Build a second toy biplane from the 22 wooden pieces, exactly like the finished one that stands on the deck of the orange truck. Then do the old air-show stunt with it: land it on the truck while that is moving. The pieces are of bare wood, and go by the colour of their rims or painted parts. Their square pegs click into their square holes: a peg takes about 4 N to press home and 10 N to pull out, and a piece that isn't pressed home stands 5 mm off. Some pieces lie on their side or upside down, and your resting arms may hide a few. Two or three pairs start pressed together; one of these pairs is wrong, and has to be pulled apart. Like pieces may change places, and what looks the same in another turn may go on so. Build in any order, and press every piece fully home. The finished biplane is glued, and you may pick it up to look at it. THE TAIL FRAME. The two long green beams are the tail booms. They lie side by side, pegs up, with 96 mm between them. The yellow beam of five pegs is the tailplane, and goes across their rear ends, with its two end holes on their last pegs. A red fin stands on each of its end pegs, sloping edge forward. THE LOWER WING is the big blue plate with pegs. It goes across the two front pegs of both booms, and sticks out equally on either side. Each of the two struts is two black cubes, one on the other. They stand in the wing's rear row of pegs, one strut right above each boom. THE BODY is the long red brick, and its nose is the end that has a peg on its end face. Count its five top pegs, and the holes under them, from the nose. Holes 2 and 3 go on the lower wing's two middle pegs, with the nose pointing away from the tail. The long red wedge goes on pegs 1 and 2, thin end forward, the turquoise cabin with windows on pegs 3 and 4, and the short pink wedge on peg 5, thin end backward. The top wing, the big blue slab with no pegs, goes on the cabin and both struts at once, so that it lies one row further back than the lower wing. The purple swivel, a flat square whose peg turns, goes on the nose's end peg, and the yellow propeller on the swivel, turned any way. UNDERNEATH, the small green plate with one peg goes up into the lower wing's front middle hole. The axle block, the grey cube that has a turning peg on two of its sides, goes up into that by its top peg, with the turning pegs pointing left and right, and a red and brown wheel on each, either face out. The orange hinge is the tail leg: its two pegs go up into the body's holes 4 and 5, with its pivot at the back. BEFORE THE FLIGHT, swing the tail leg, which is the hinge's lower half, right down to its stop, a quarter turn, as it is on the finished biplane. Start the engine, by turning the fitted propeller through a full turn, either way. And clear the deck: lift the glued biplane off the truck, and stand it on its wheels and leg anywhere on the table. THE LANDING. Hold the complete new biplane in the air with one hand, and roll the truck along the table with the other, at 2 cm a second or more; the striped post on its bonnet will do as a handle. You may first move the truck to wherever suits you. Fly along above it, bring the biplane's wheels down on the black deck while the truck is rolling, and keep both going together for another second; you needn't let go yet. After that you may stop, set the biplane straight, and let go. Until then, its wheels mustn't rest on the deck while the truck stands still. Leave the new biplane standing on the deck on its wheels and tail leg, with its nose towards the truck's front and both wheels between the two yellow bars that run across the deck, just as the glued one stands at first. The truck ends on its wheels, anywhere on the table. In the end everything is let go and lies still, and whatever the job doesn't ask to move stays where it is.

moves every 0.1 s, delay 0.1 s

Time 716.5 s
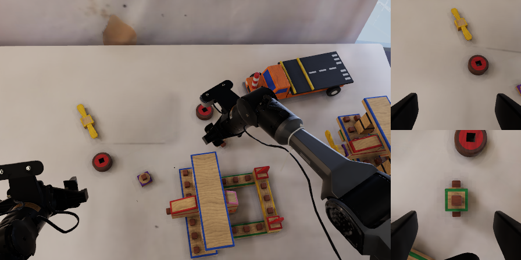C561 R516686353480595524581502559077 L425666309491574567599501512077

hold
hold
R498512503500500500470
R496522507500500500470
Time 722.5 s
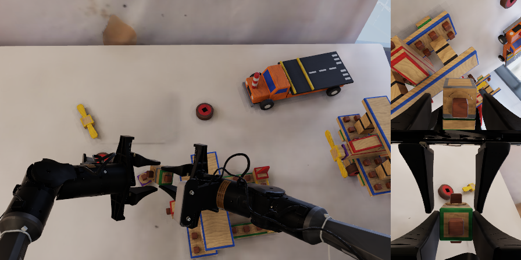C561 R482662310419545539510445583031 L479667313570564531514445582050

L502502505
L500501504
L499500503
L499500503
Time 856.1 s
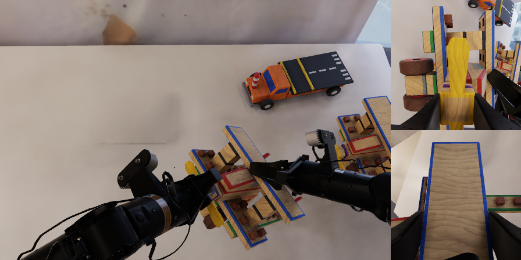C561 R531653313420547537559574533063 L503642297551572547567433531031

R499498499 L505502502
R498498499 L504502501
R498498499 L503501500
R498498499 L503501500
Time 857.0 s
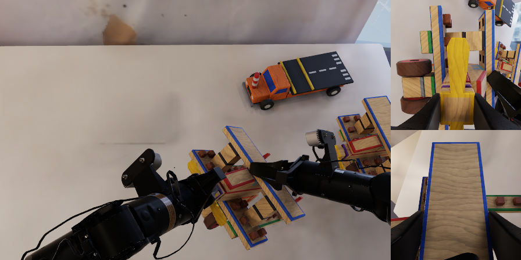C561 R531653313420547537559574533063 L504643297551572547567433531031

hold
R495492497500499504490 L501506500
R490485494499497507490 L503512500
R483476489498495511490 L504519499497500501490
R478468485497494515490 L502524497495500504490
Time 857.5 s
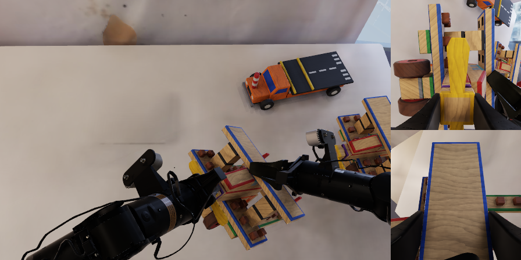C561 R531653313420547537558574533063 L505643298552571547566432531031

R478469484497494515490 L501521497496501504490
R478469484497494515490 L501521497496501504490
R487481489497496509490 L501513498498501502490
R495494493497498503490 L501506498499501501490
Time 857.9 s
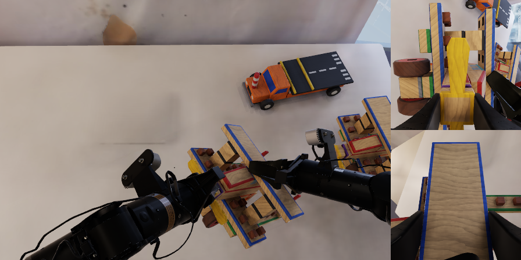C561 R531652314419546537558574535063 L505643298552571548566431531031

R499500496498499501490 L501503498500501500490
R503505499498501498490 L500499499501501500490
R502503499
R502502499 L501502499
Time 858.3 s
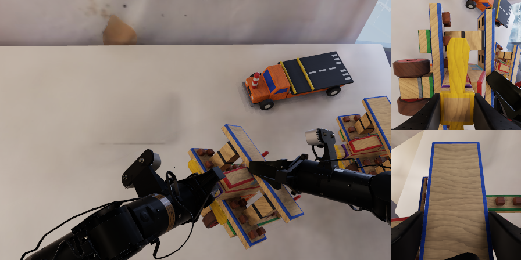C561 R531652314420546537558574534063 L505643298552571548566431531031

L501502499
L501502499
L501501499
L501501499
hold
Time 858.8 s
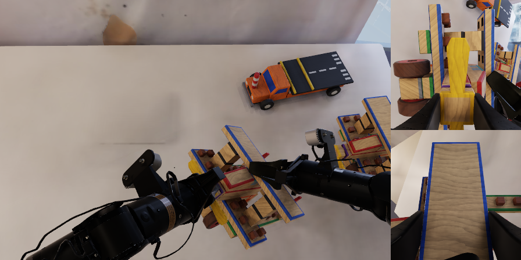C561 R531653314420547537559574533063 L505644298552571548566431531031

hold
hold
hold
hold
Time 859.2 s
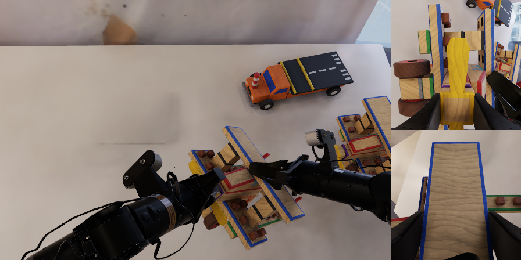C561 R531653313420547537559574533063 L505644298552571548566431530031

L500500500500500500515
L499499499500500500515
L497497498500500500512
L493495497
R501501503 L489491494
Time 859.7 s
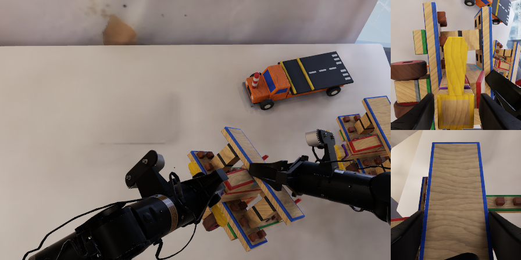C561 R531653313419547536558575532063 L506644298553571547566431529045

R501501502 L485487491
R501501502 L482482489
R502501502 L481479489
R501501502 L482480491
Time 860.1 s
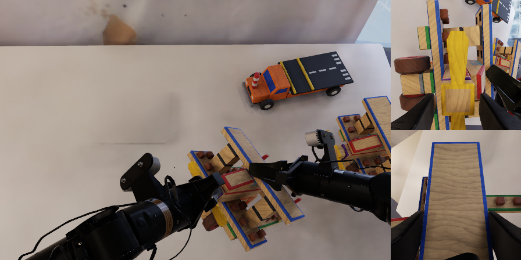C561 R531653313419547536558575533063 L504641295553571546567431529045

L483483492
L486487496
L488491498
L490493500
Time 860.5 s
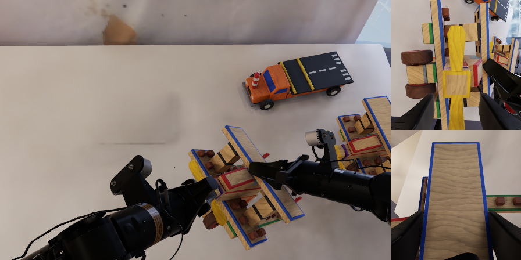C561 R531653313420547537559574533063 L502638292553571546567431529045

L491493500
L491493500
L491493500
L493495501
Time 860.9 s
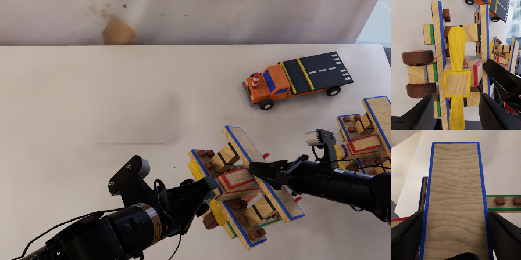C561 R531653313420547537559574533063 L501637292553571547567432529045

L495497501
L497499501
hold
hold
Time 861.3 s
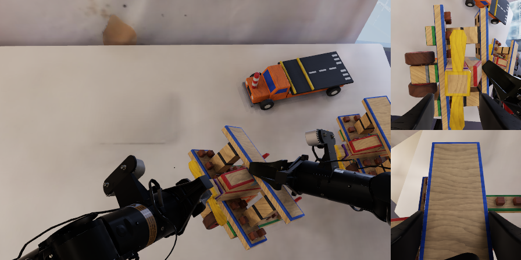C561 R531653313420547537559574533063 L500636292552571547567431530045

hold
L499506496497502500460
L498513491494504499460
L498521483490506496471
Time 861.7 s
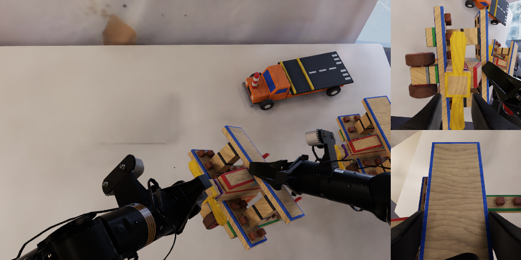C561 R531653313420547537559574533063 L499636292553571547567432530019

L499527477487508494491
L501522481489507494500
L503514486493506494500
L504507492496503496500
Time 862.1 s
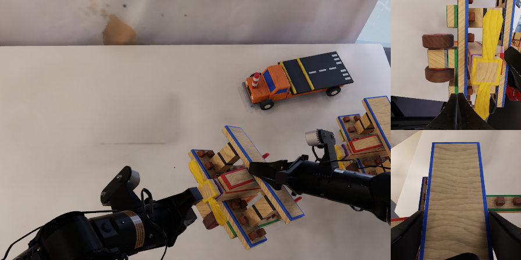C561 R531653313420547537559574533063 L498643286558574534565432534000

L504504496498502497500
L503503499
L502503499
L502503499
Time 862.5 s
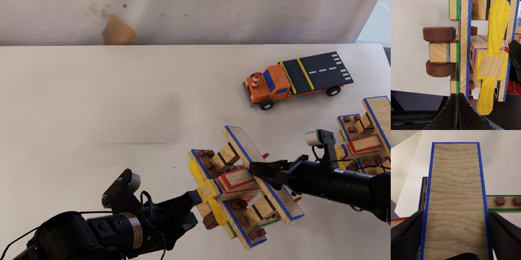C561 R531653313420547537559574533063 L498644285561573531565432534000

L502502499
L502502500
hold
hold
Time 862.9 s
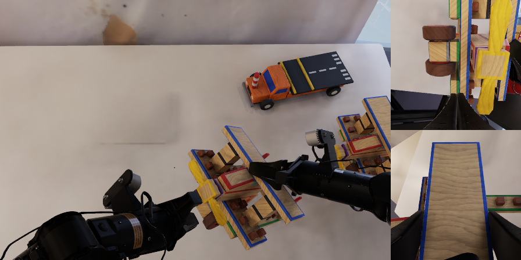C561 R531653313420547537559574533063 L498644285561573531564431534000

hold
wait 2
L504505503
L508510506500499500500
L512513507
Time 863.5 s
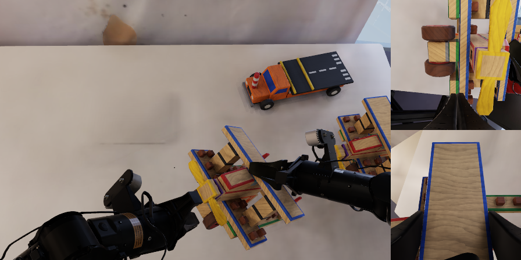C561 R531653313420547537559574533063 L499644285562572531563430534000

L514514507
L515511503
L515506501
L517497499
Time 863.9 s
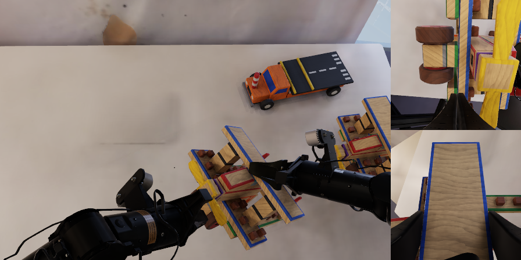C561 R531653313420547537559574533063 L503648287562572531563431535000

L519490498
L521482501
L520479504
L517479509
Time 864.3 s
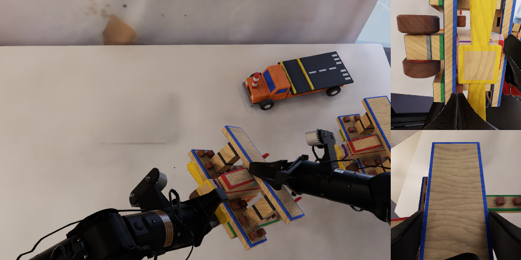C561 R531653313420547537559574533063 L509646287562572532563431535000

L515480513
L511482518
L508483522
L503486524
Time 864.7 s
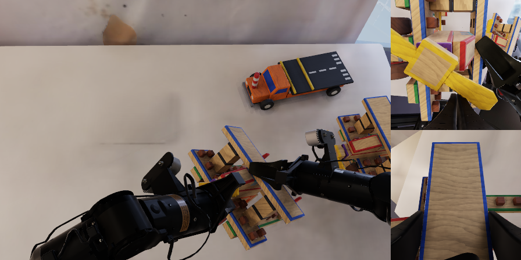C561 R531653313420547537559574533063 L514639291562572532563431535000

L499489525
L494493525
L490497525
L486501522
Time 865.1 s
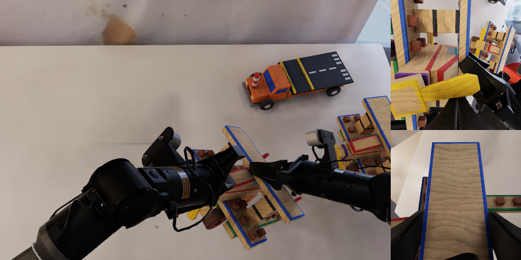C561 R531653313420547537559574533063 L514636300562572532563431535000

L484505520
L481509516
L479515512
L478520505
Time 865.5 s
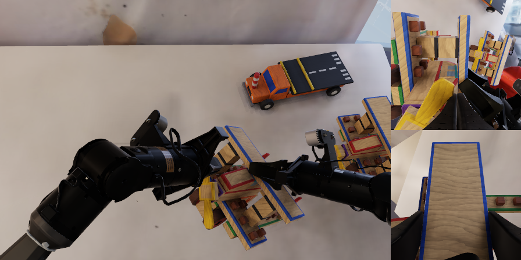C561 R531653313420547537559574533063 L508637308562571533562430535000

L478520499
L481519493
L483518490
L486517485
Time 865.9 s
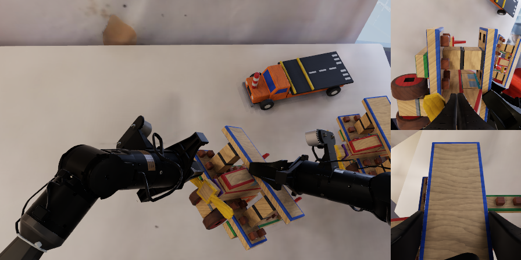C561 R531653313420547537559574533063 L501645308561573531563431536000

L488516481
L493514477
L497512475
L503509473
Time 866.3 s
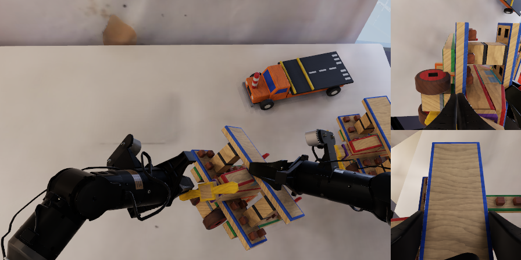C561 R531653313420547537559574533063 L496650302562572531563431535000

L507506472
L511502473
L513499475
L516494478
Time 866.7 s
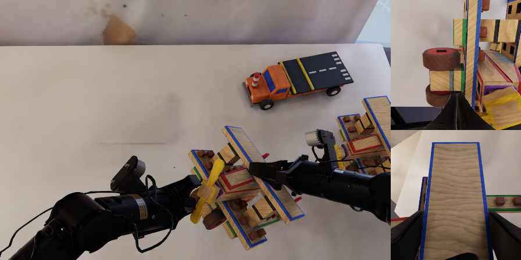C561 R531653313420547537559574533063 L499652293562572531563431535000

L518491482
L521485488
L523480494
L523478500
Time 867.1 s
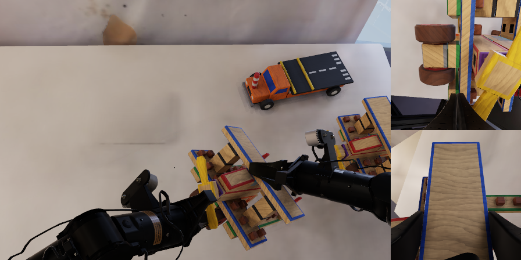C561 R531653313420547537559574533063 L505649287562572531563431535000

L521478503
L518479509
L516480513
L511482518
